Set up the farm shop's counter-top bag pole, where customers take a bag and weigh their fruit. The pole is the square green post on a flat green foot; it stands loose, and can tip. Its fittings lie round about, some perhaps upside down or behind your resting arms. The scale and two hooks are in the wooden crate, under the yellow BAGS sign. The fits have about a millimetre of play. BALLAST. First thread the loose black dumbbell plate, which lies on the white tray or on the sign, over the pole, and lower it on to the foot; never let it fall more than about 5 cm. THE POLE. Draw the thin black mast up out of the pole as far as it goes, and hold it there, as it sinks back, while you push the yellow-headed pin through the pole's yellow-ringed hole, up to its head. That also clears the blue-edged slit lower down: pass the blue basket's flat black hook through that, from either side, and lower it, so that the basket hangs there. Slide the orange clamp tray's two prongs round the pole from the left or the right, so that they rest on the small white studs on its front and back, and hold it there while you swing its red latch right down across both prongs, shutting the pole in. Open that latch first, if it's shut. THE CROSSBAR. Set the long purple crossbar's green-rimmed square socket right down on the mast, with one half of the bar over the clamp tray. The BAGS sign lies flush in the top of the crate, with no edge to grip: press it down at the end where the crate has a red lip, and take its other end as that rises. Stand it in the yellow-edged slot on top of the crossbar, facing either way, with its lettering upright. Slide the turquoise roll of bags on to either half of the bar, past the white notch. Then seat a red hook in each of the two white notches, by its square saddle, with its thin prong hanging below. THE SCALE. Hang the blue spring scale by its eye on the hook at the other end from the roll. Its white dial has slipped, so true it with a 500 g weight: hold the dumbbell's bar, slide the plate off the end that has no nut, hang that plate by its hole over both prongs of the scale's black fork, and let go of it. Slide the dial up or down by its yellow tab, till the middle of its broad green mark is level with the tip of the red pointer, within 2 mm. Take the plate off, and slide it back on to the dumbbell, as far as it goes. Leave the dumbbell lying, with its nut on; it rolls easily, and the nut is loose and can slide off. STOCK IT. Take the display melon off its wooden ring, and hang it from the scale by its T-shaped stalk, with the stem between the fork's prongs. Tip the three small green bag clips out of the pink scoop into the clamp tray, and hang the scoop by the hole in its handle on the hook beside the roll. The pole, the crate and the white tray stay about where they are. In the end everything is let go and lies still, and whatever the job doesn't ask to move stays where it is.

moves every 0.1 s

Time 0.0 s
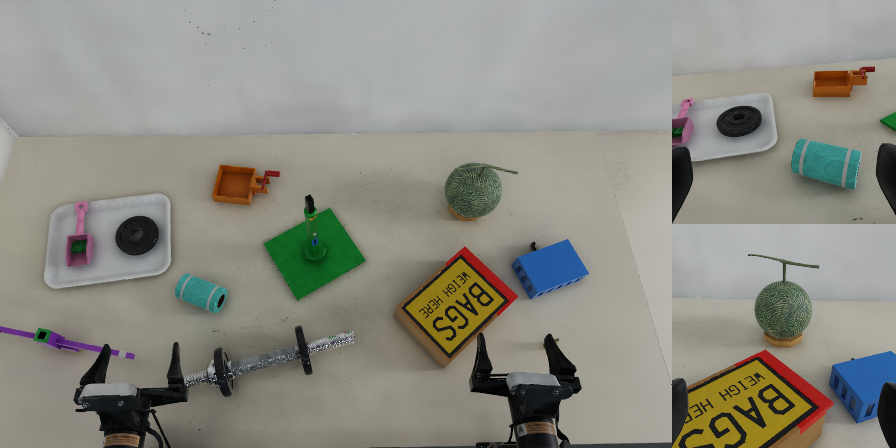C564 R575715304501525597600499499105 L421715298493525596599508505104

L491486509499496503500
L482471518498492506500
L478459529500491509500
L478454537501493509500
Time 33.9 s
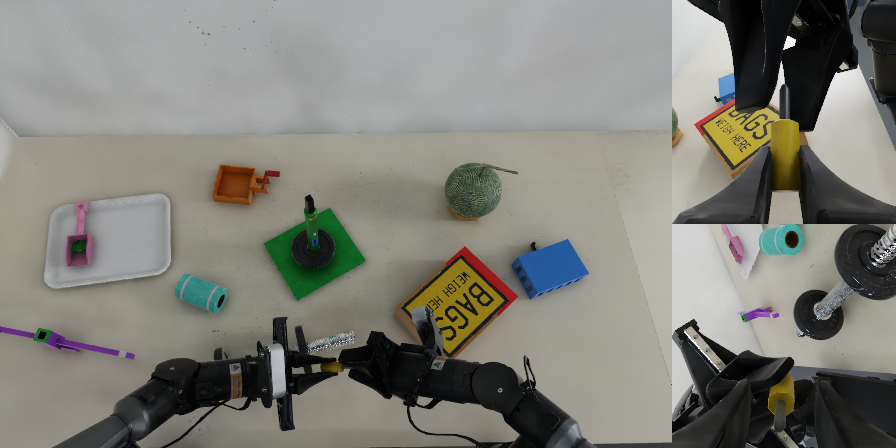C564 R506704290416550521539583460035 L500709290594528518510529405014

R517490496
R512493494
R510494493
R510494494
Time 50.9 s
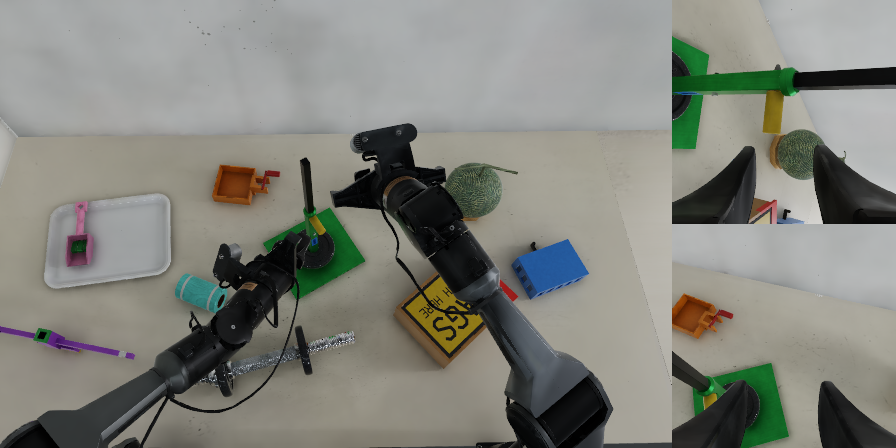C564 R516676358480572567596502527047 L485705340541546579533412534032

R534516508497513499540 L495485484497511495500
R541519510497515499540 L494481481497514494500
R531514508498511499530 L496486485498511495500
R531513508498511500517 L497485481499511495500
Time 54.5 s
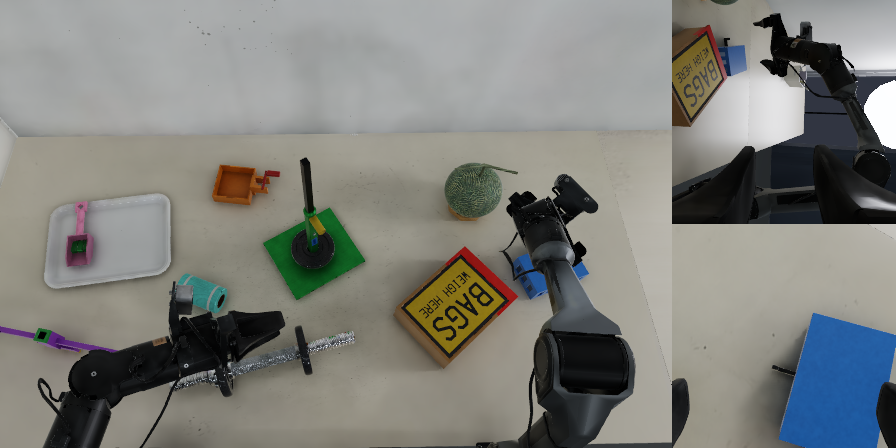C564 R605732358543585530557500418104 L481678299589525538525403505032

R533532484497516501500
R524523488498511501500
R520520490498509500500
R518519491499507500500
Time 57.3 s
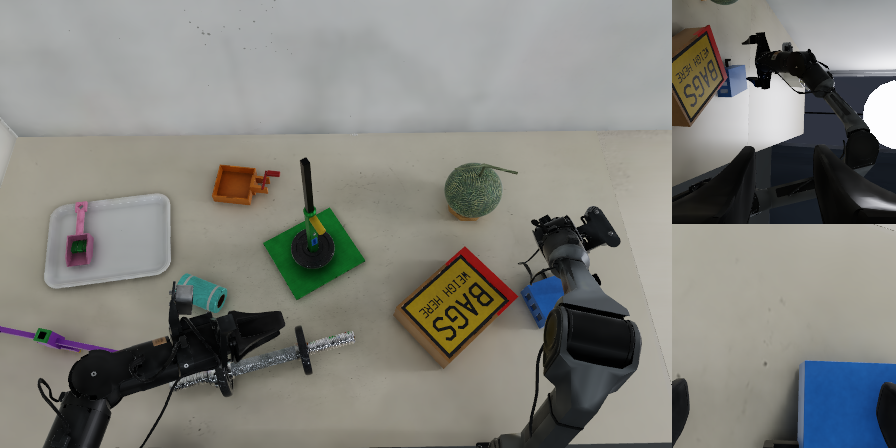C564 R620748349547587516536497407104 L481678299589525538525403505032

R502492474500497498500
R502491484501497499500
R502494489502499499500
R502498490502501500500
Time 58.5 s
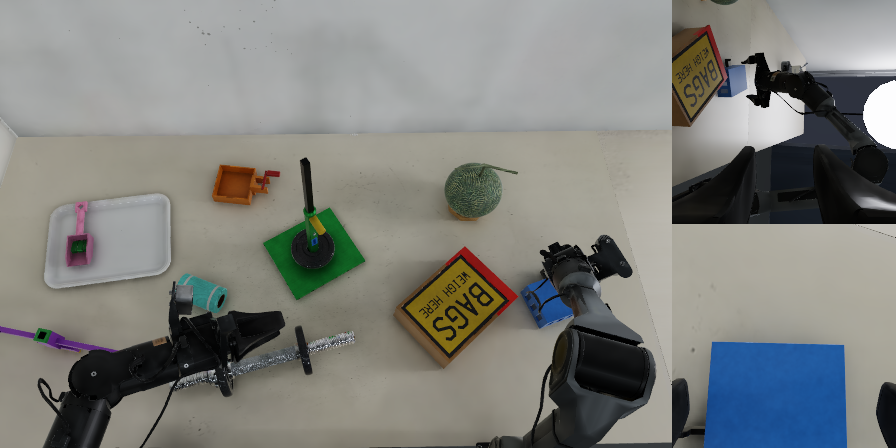C564 R622748336548587514534496406104 L481678299589525538525403505032

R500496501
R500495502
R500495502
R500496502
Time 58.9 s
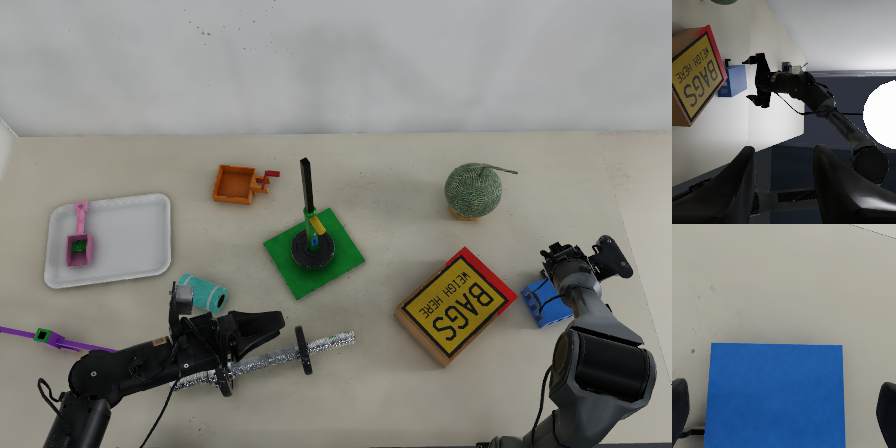C564 R622748336548587514534497406104 L481678299589525538525403505032

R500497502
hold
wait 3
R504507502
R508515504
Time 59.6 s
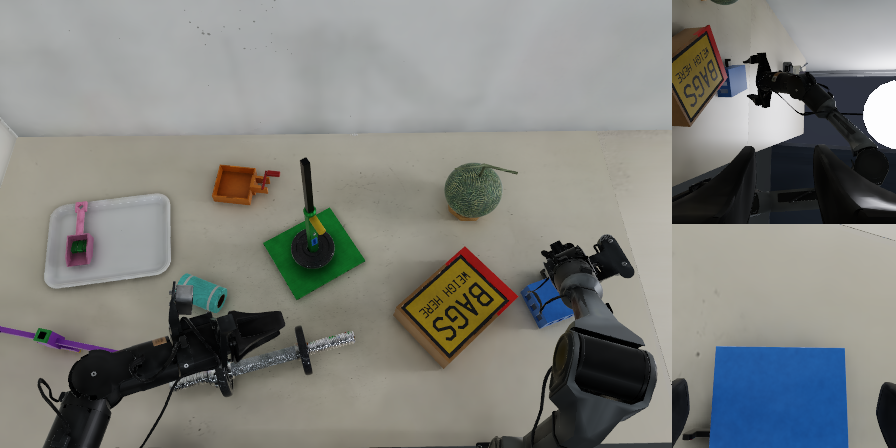C564 R623748336548586516533499406104 L481678299589525538525403505032

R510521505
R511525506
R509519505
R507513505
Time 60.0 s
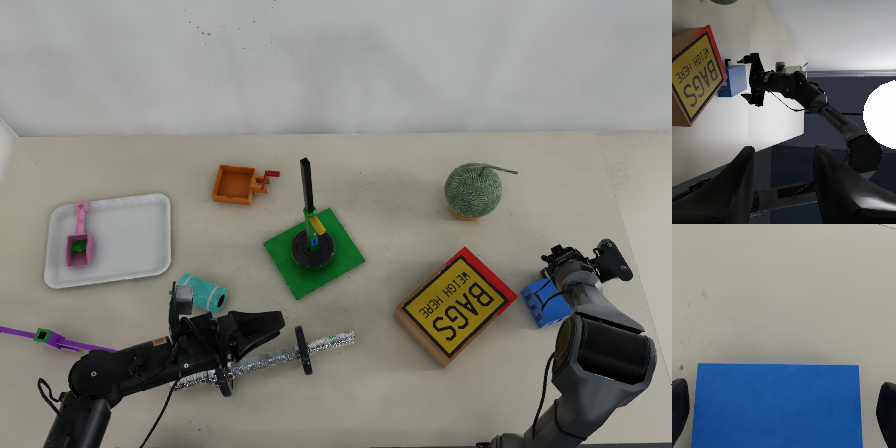C564 R626754337547587516534499406104 L481678299589525538525403505032

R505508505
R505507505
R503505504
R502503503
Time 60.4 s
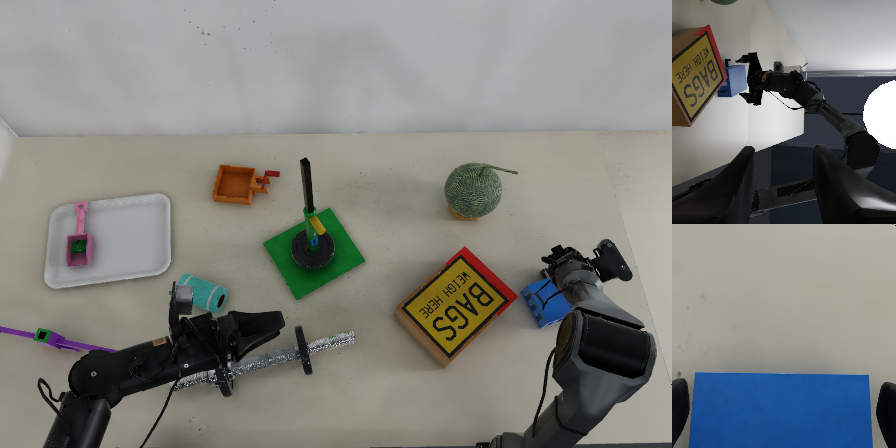C564 R626756338547587516534499406104 L481678299589525538525403505032

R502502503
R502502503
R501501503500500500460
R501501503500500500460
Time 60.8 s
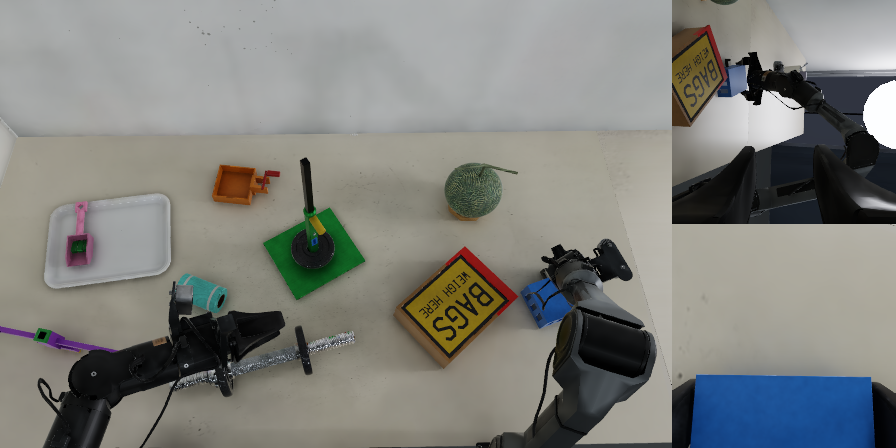C564 R627756338547587516534499406086 L481678299589525538525403505032

R501501502500500500460
R501501501500500500460
R500501500500500500460
R500501500500500500460
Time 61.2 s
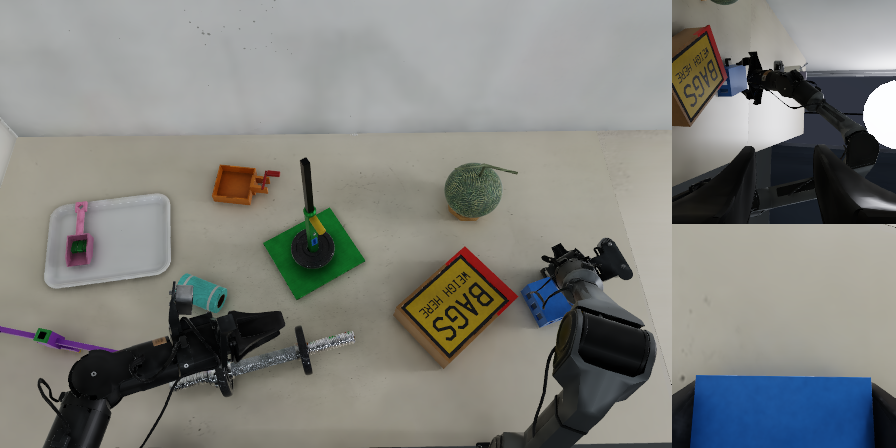C564 R627756339548586516534499406083 L481678299589525538525403505032

R500492499
R500483499
R500475499
R501469499
R501476498
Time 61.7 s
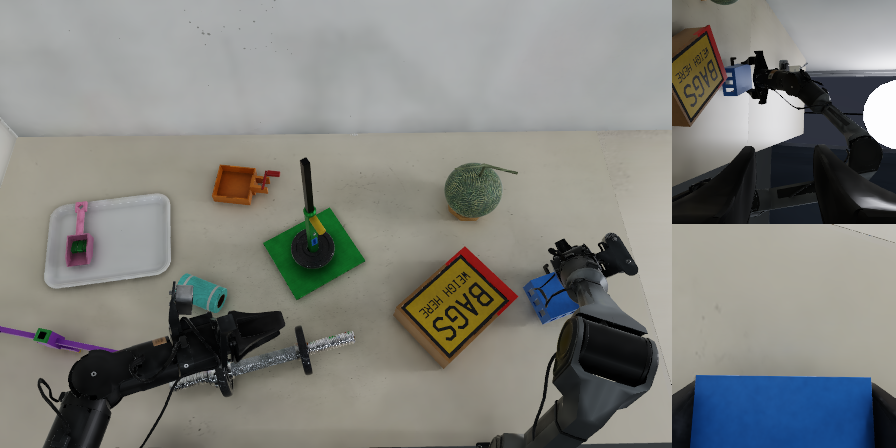C564 R627751339547587517534500406083 L481678299589525538525403505032

R501485497
R500492497
R500493497
R501493498
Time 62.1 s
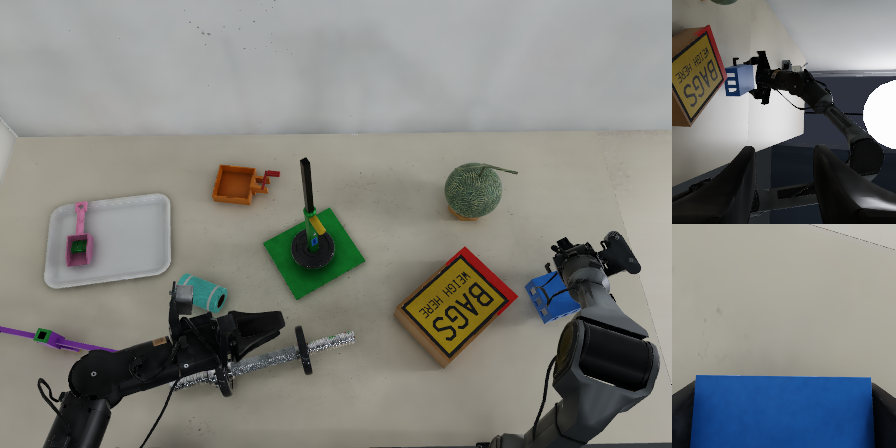C564 R627749339547587516534499406083 L481678299589525538525403505032

R501493498
R500495498
R500497499
hold
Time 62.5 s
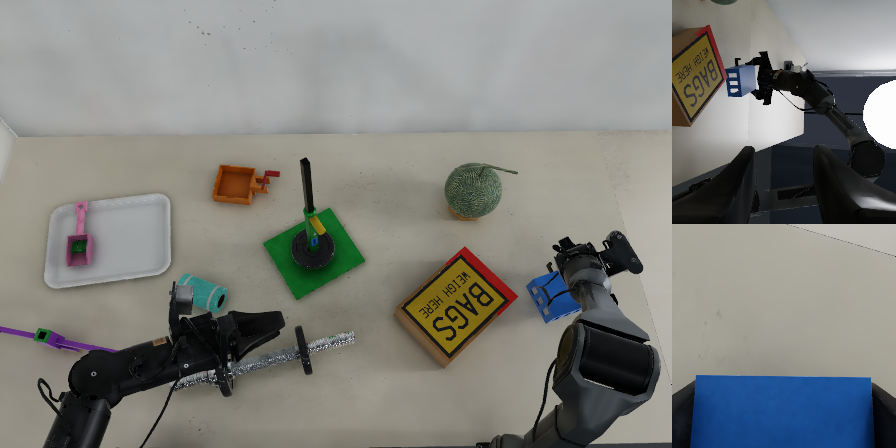C564 R627748339548586516533499406083 L481678299589525538525403505032

hold
hold
R492479493503505502490
R484458486507511504490
R471449480510515508490
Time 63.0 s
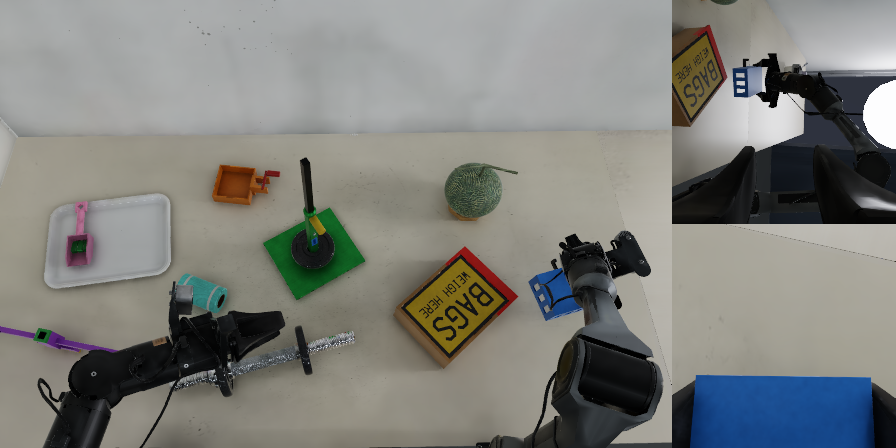C564 R625739336547587517525505403083 L481678299589525538525403505032

R461452476510515512490
R456467478508511514490
R455481480505508515490
R456489482504506515490
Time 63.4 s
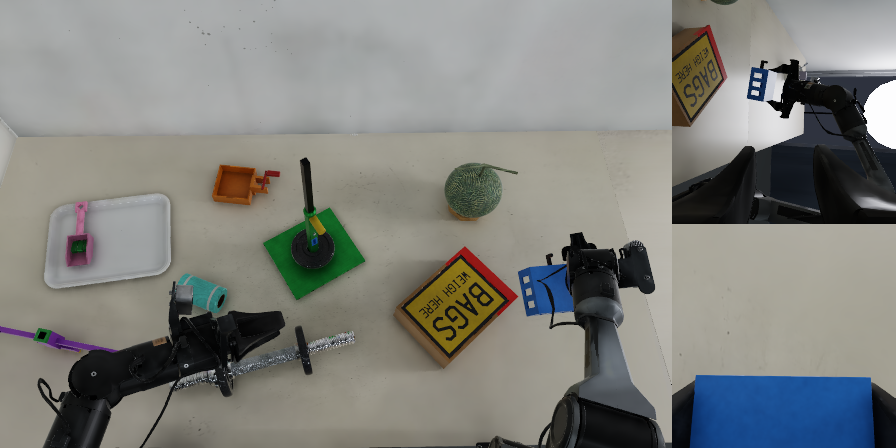C564 R612726329537591520510517402083 L481678299589525538525403505032

R470496488502503510490
R469499490502502511490
R464500490501501512490
R457500487502501515490
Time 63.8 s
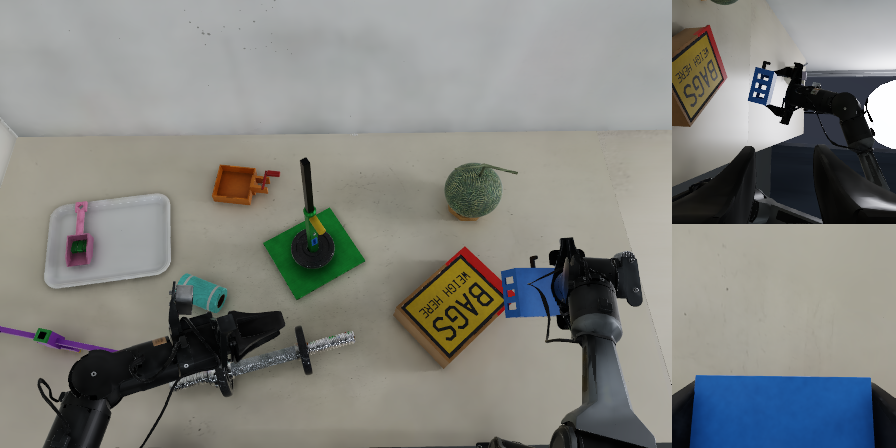C564 R602723325525594522504522402083 L481678299589525538525403505032

R468501491501500511490
R467503491500500512490
R463504491500500513490
R456504489500500515490
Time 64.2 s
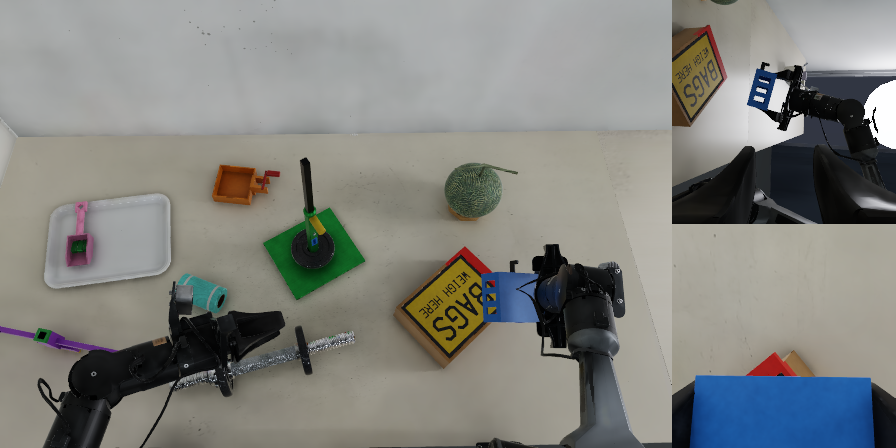C564 R590723322512597523500523403083 L481678299589525538525403505032

R468504491500500511490
R468504491499500512490
R463505490499500513490
R457505489499500516490
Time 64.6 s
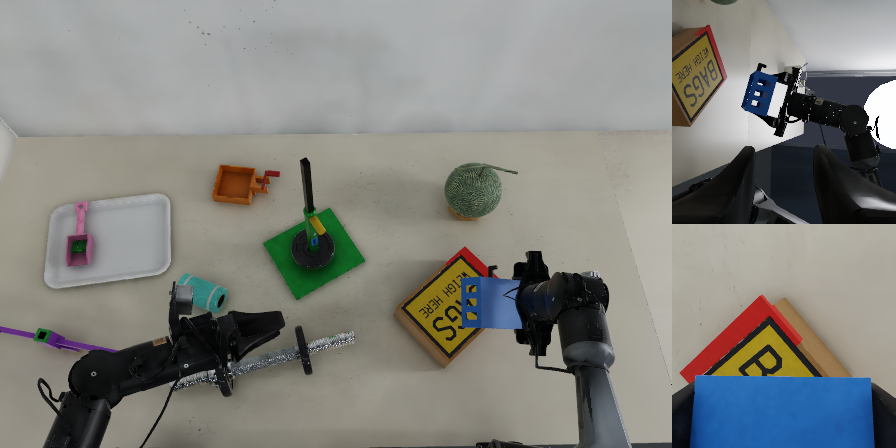C564 R579723319499597523497523403083 L481678299589525538525403505032

R453504488498499517490
R453503488498500517490
R453503487497500517490
R454502487497500517490
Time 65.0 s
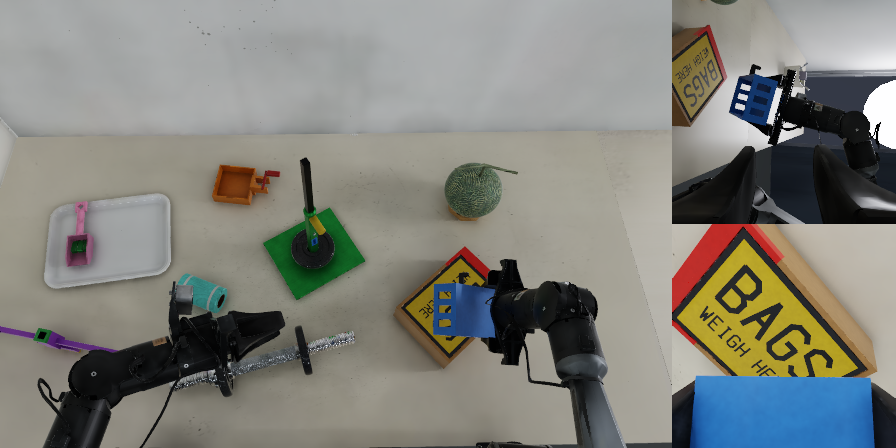C564 R565722315481596522495521402083 L481678299589525538525403505032

R454501487497500518490
R455500487497500517490
R455498487496500518490
R455496487496500518490
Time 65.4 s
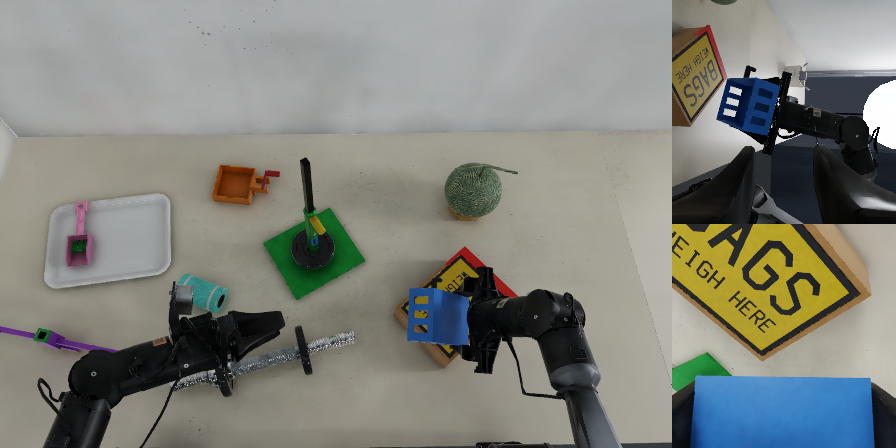C564 R551721311464591519493518402083 L481678299589525538525403505032

R457495488496500517490
R457493488496501517490
R457490488495501518490
R459490489496501517490
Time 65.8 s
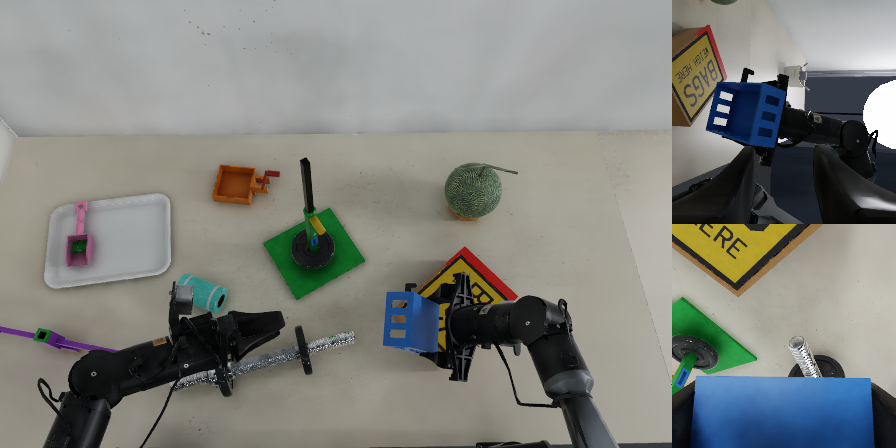C564 R537718307447583516492513401083 L481678299589525538525403505032

R460487490496501517490
R459484491496502518490
R462484492496502517490
R458477493496503519490
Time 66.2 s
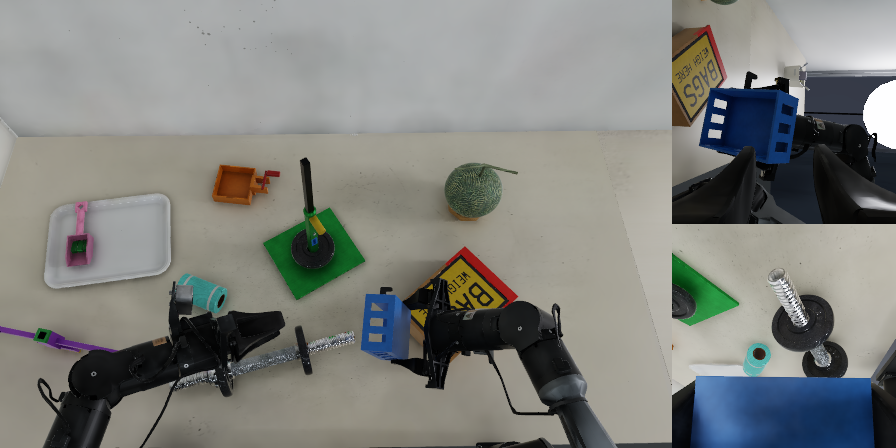C564 R525712303432573512491508401083 L481678299589525538525403505032

R454470494496504522490
R452462495495505524490
R452456496495505525490
R455450497495505525490
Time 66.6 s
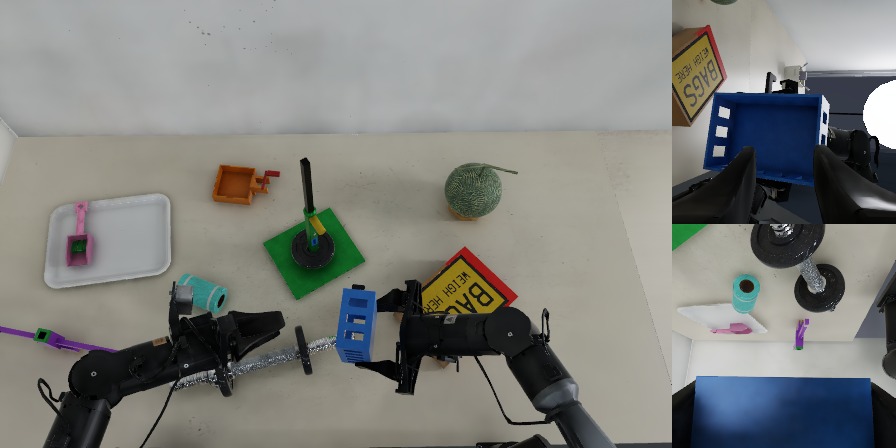C564 R509700299417555510488501401083 L481678299589525538525403505032

R456445499496506525490
R460442500495506525490
R463441500493507525490
R476460501494505517490
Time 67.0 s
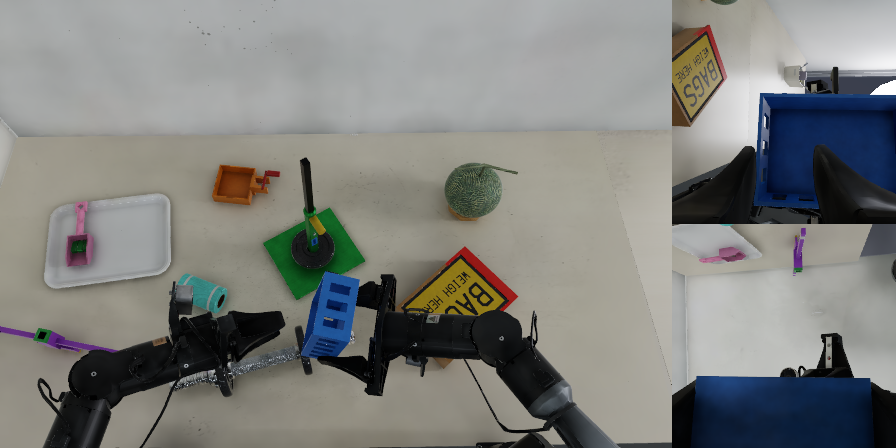C564 R497683298406532512485493401083 L481678299589525538525403505032

R488479503495504510490
R496493504497503504490
R497498503498502502490
R498499503
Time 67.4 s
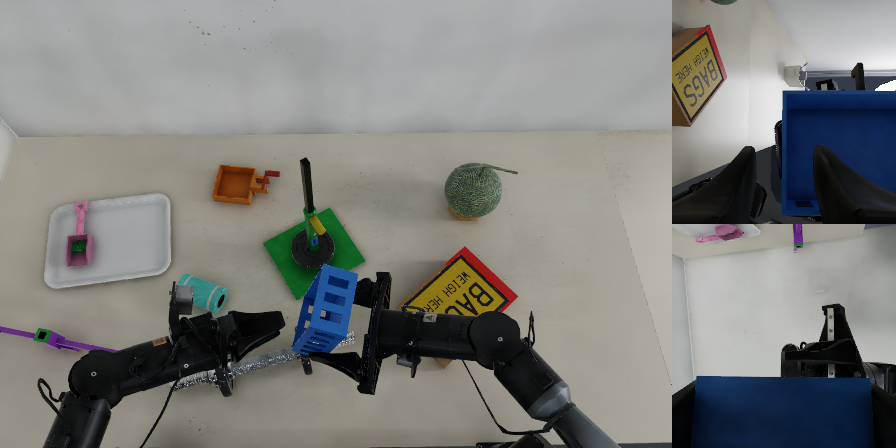C564 R495679298405527513483490402083 L481678299589525538525403505032

R498499503
R499500503
R499501502
hold
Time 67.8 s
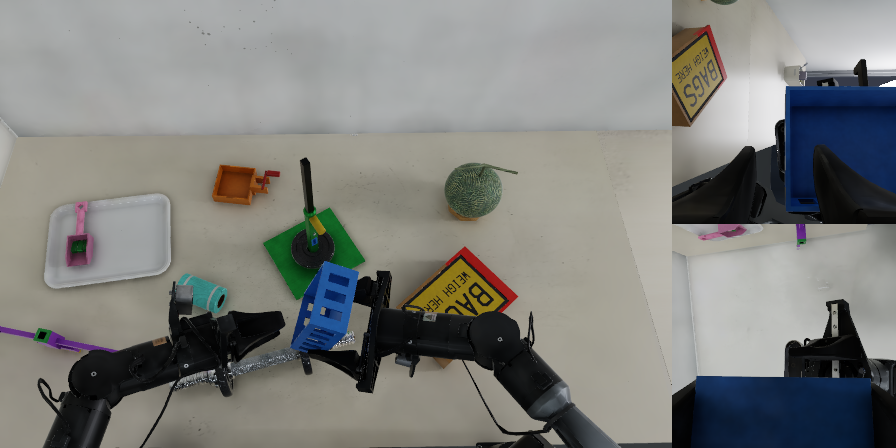C564 R495679299405527515482490402083 L481678299589525538525403505032

hold
hold
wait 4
L510502504
L519504508
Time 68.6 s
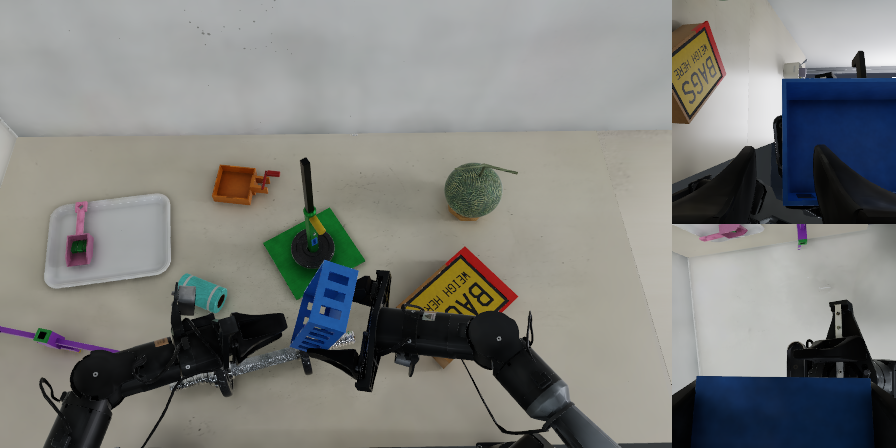C564 R495679299405527515481489402083 L483678298590525537525403504032

L525506513
L526507518501498500500
L520505516
L513503513
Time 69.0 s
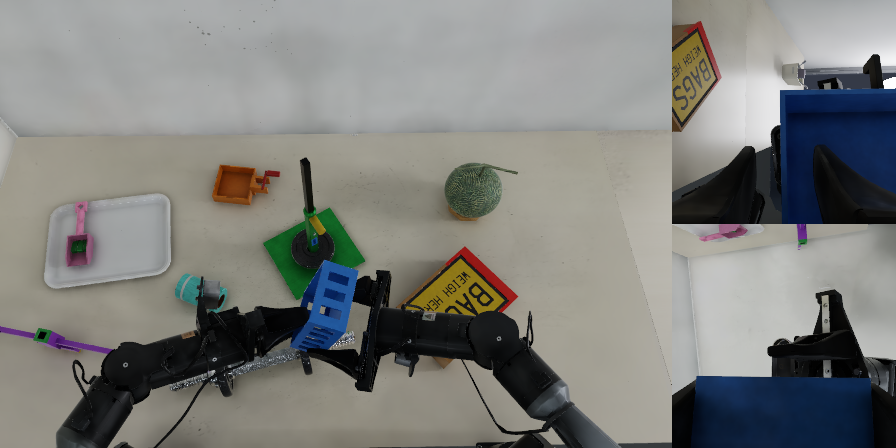C564 R495679299405527515481489402083 L489680301589524538525403503032

L509500510
L508500508
L506499506
L504499506
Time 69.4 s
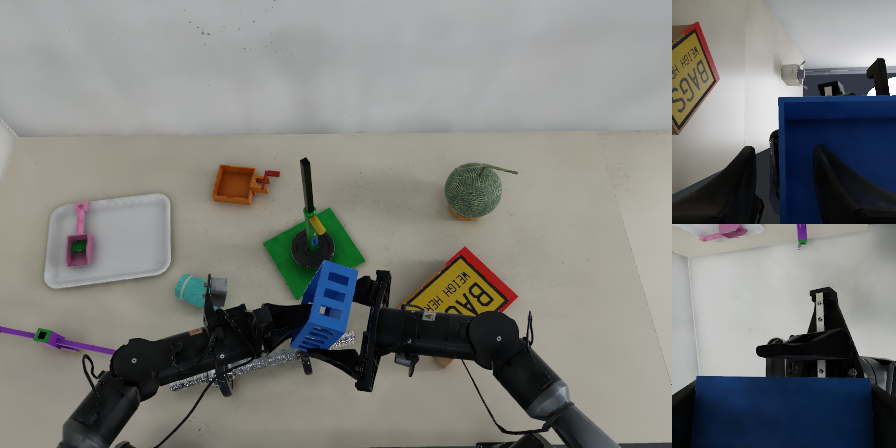C564 R495679299405527515481489402083 L491680302590524537525403503032

L502500505
L502500505
L502499504501500501467
L502499504500500501467
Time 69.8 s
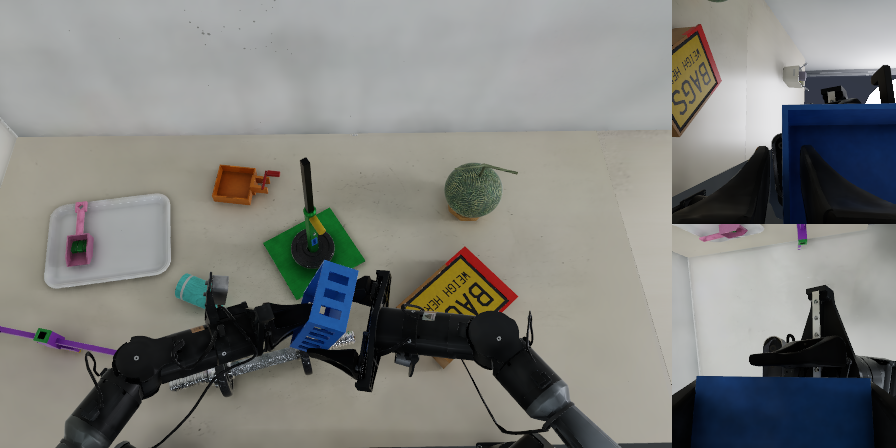C564 R495679299405527515481489402083 L492681303589525538525403504010

L501500503500500501483
L501500502
hold
hold
R500500499499500500522
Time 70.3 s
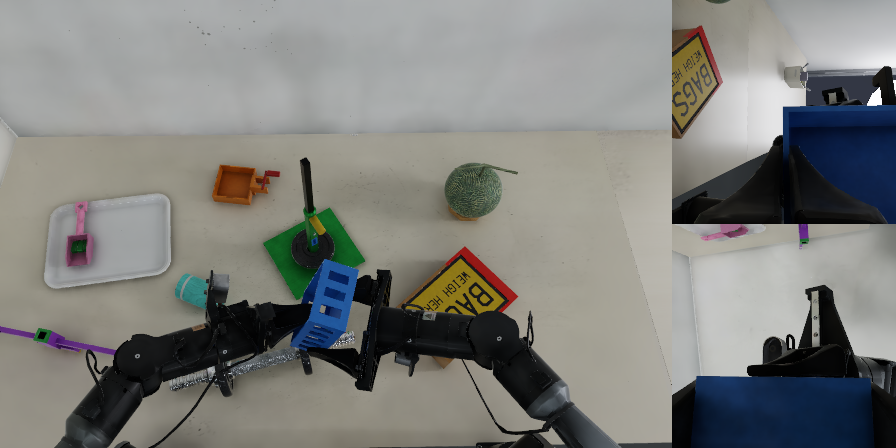C564 R495679299405527516481489402084 L492681304589525538526403504003

R500500499499499500522
R500500499500499500518
hold
hold
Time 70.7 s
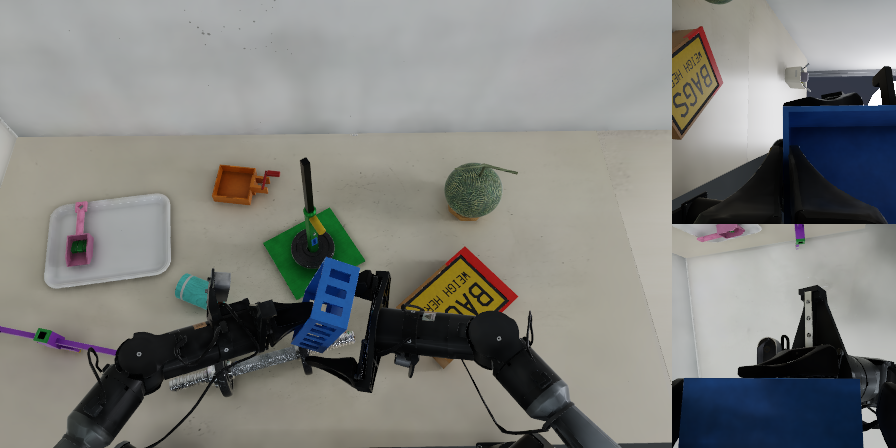C564 R494679299405527514482488402103 L492681304589525538526404504003

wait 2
R508498499
R516496498500501499500
R519496497
R515497496
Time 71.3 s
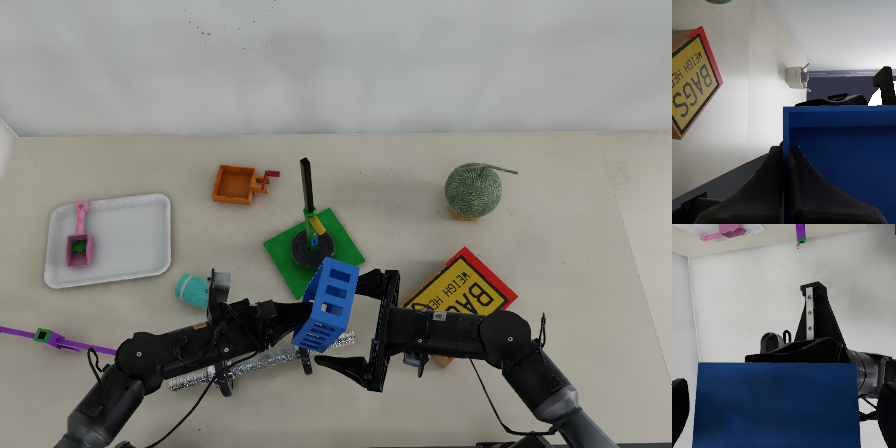C564 R498677299405527515482488402103 L492681304589525538526404504003

R513499496
R513499497
R513499497
R511499496
